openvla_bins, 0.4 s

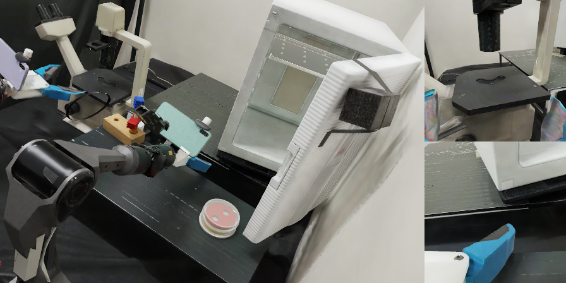R -64 33 996, 32 -2 95, 78 57 -25, 128. L -434 -189 1055, 61 -25 75, 71 58 -39, 110. Camera 775, 29 -78 -56

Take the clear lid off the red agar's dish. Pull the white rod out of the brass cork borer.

145 142 102 101 137 150 226 160 143 105 124 148 136 173
